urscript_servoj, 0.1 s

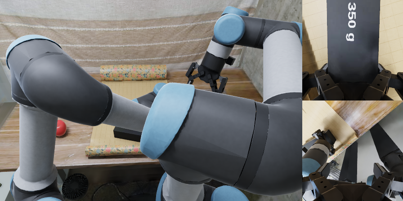R joints -206 -102 102 -72 -79 17, 370 -233 328, -19 30 -93, -72 -69 -8, 85. L joints -234 -68 115 -130 -82 -128, 428 -56 31, 4 17 -98, 96 -29 -1, 74. Camera -203 -12 817, 74 -5 -67, -7 -100 0
servoj([-3.6034, -1.7761, 1.7868, -1.2602, -1.3826, 0.2991]) # right
rq_move(0) # right
servoj([-4.0888, -1.1910, 2.0063, -2.2749, -1.4336, -2.2309]) # left
rq_move(33) # left

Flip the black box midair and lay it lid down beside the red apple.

servoj([-4.0881, -1.2210, 1.9938, -2.2393, -1.4304, -2.1912]) # left
rq_move(103) # left
